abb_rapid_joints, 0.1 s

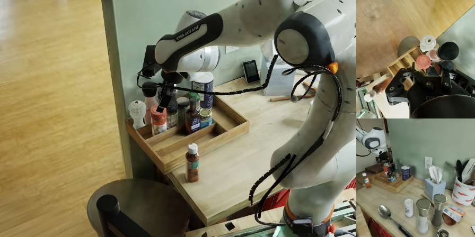R joints 3 -3 26 -136 27 146 114, 472 290 154, 11 32 -94, 95 -31 0, 68. Camera -539 495 984, 73 -19 -66, -26 -97 -1
MoveAbsJ [2.5,-2.9,25.7,-135.9,27.1,146.4,114.5], vmax, fine, tool0;
g_MoveTo 68.0;

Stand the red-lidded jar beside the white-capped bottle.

MoveAbsJ [2.7,-0.7,26.4,-136.1,26.6,149.0,115.2], vmax, fine, tool0;
g_MoveTo 67.4;
